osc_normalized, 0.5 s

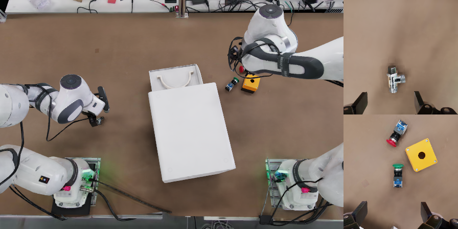R 465 -261 202, 0 0 -100, -70 -71 0, 84. L 275 453 71, -4 13 -99, -93 -36 -1, 72. Camera -43 38 1056, 32 2 -95, 0 -100 -2

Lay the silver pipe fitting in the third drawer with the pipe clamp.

[0.000, 0.000, 0.000, 0.000, 0.000, 0.000, -1.00, -0.030, -0.031, -0.272, 0.000, 0.000, 0.000, -0.70]
